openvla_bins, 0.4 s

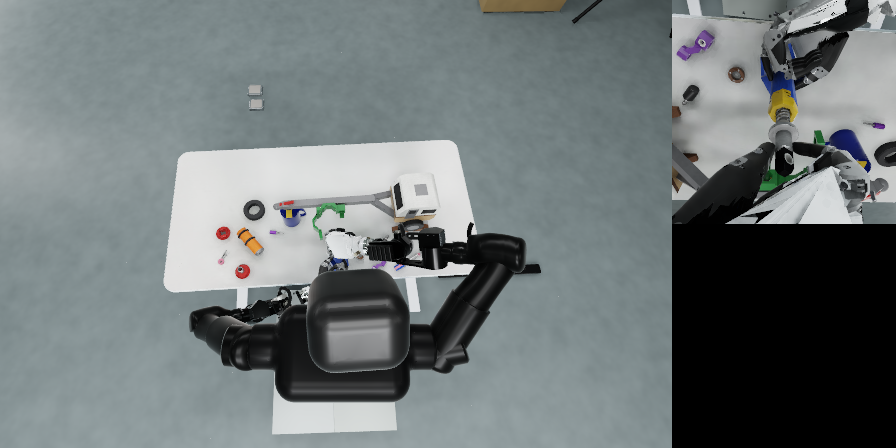R 11 76 1042, -7 9 99, -99 11 -8, 15, tips -17 123 197, -18 159 214, -29 117 165, -49 121 160, -70 124 156. L 7 122 1160, 24 -80 55, 97 26 -5, 32, tips 19 104 206, 21 166 209, 30 114 158, 51 119 153, 72 125 149. Camera 1207, 1 -35 -94

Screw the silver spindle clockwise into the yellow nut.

128 128 128 126 146 180 0 128 128 128 128 128 128 128 128 128 128 128 128 128 128 128 128 128 128 128 128 128 0 128 128 128 128 128 128 128 128 128 128 128 128 128 128 128
